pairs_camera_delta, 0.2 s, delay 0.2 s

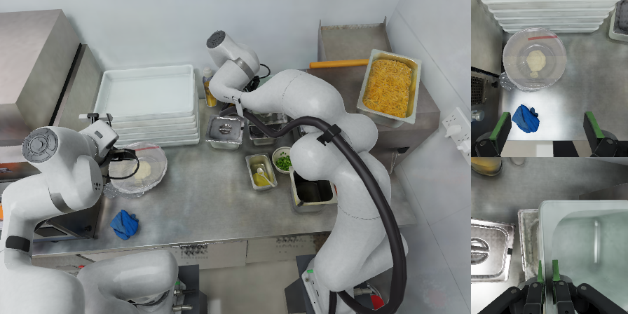R 59 -263 1109, 35 28 89, 92 -28 -27, 12. L -376 3 836, -3 8 100, 100 -8 3, 91. Camera 1099, -2 -53 -85

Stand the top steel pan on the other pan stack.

R: position x=+3 y=-2 z=+1 rotation rx=+0.3 ry=+0.5 rz=-0.4 grip=-11
